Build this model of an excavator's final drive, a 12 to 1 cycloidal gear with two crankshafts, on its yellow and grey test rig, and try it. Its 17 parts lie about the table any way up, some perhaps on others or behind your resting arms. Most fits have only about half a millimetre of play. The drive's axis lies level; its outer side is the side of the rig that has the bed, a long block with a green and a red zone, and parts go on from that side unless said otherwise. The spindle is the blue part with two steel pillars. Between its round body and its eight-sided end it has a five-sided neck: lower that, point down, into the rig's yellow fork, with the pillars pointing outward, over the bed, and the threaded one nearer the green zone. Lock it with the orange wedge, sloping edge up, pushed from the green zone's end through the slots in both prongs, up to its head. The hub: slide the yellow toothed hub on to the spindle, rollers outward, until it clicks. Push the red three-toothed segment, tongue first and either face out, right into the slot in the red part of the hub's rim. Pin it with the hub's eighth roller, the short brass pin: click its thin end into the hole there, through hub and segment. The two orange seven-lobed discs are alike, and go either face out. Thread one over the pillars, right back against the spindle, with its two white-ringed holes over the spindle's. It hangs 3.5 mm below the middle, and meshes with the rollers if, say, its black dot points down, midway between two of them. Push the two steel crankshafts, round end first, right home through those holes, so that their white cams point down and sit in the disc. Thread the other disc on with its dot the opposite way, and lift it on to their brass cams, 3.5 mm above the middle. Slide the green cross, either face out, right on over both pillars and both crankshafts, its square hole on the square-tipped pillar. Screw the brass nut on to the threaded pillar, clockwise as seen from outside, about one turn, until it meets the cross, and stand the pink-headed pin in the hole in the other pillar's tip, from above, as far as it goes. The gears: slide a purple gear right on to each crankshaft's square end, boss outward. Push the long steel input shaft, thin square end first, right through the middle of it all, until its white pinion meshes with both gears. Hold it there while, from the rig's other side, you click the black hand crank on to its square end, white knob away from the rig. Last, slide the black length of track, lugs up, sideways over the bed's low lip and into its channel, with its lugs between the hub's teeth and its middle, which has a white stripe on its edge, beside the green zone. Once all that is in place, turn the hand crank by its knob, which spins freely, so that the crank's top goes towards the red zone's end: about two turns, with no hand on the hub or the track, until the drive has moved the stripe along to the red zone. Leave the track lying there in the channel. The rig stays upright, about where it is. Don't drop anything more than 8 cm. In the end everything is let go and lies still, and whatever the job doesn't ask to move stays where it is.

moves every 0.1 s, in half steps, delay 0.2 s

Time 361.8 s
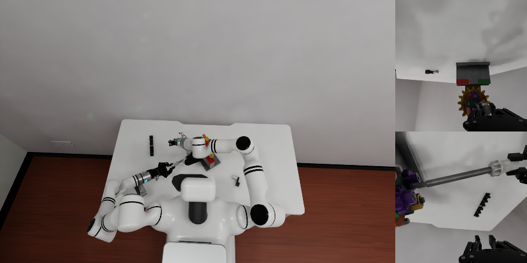C560 R457791400455575548413476456021e541706348 L459804369580534549447501585018e394752280

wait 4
L504500500
L508500503503500501490
L512498505
L510498506
L513498507
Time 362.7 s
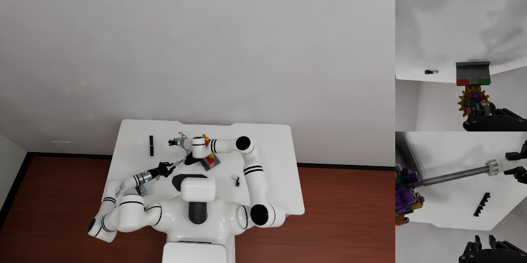C560 R457791401455575548413476456021e541706348 L460804369580533550447500585018e395753280

L513498507
L513498507
L511500508
L506498504
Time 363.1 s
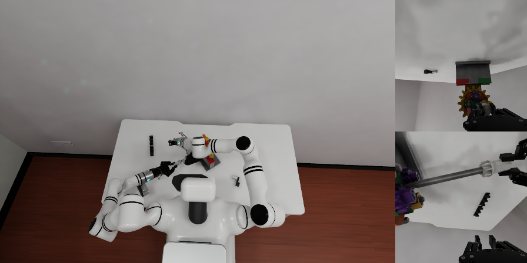C560 R457791401455575548413476456021e541706348 L463804371580533550447500585018e395753281

L503498501
hold
hold
hold
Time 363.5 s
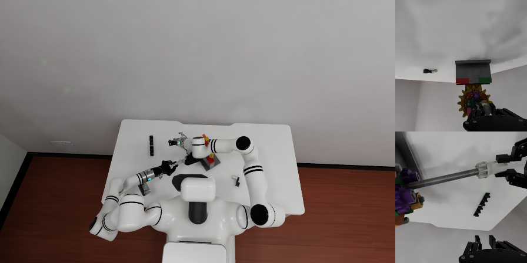C560 R457791401455575548413476456021e541706348 L464804371580533550447500585018e396754282

L506500504
L513500507
L519498511
L519498511
L519498511
L517498511
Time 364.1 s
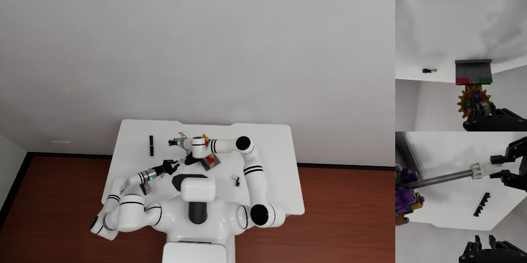C560 R457791401455575548413476456021e541706348 L467804373580533550447500585018e396754283

L517498511
L517500511
L516500510
L515498508
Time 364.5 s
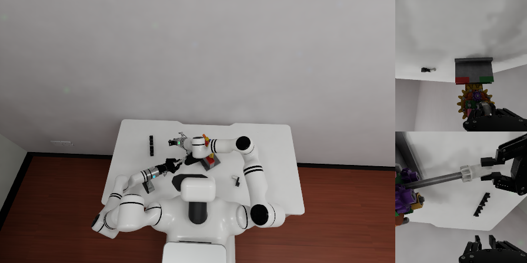C560 R457791401455575548413476456021e541706348 L470804375580533549447500585018e397755285

L513498507
L511498508
L513500507
L513500507
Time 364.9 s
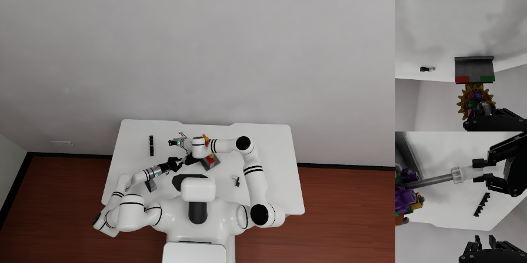C560 R457791401455575548413476456021e541706348 L472804377580533550447500585018e398756286

L506500504
hold
hold
hold
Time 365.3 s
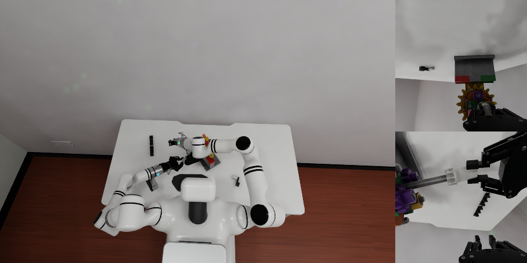C560 R457791401455575548413476456021e541706348 L474804377580533550447500585018e398756288

L510500506
L520498512
L526498516
L526498516
L523498515
L519500511
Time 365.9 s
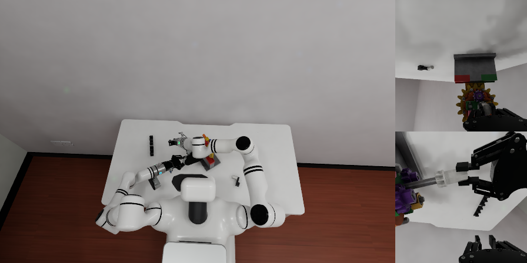C560 R457791401455575548413476456021e541706348 L478804380580533550447500585018e399757290

L516500510
L510500506
L507500505
L510500506
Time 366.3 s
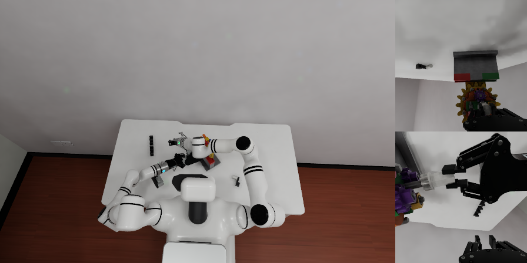C560 R457791401455575548413476456021e541706348 L481804382580533550447500585018e400758293

L513500507
L513500507
L507500505
hold
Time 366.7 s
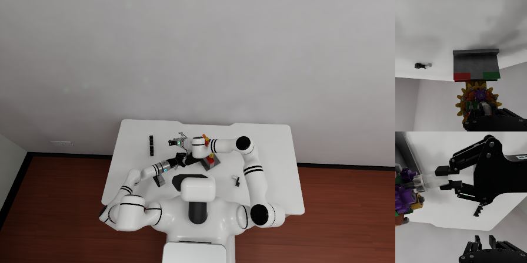C560 R457791401455575548413476456021e541706348 L483804383580533550447500585018e401758294

hold
hold
L503500501
L506500504
L507500505
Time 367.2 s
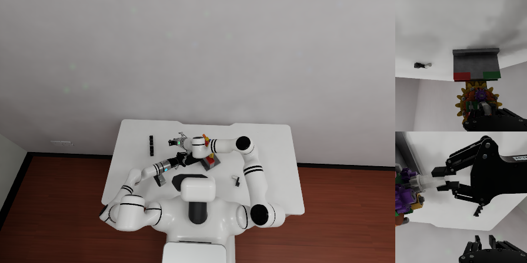C560 R457791401455575548413476456021e541706348 L484804384580533550447500585018e401758295

L506500504
L506500504
L506500504
L504500503
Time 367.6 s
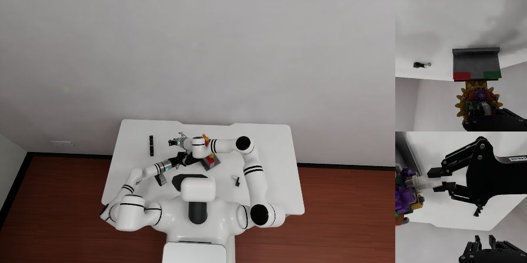C560 R457791401455575548413476456021e541706348 L485804384580533550447500585018e402758295

hold
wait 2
L504500503
L506500504
L506500504
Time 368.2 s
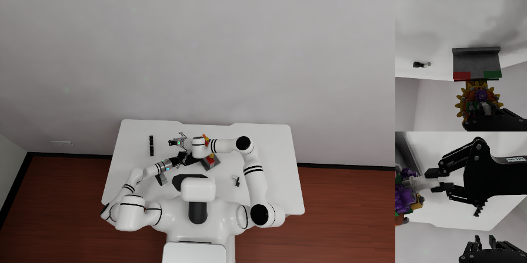C560 R457791401455575548413476456021e541706348 L486804385580533550447500585018e402759296

L505500504503500501490
hold
hold
hold
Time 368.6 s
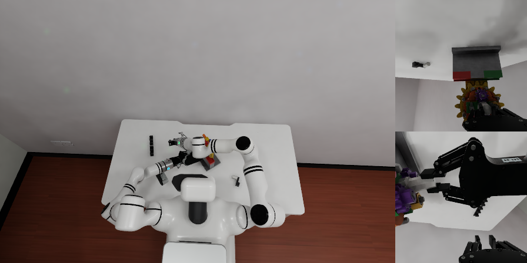C560 R457791401455575548413476456021e541706348 L487804385580533550447499585018e403759296

hold
R526490489497494495538
R553480475496488488538
R568472479495490487526
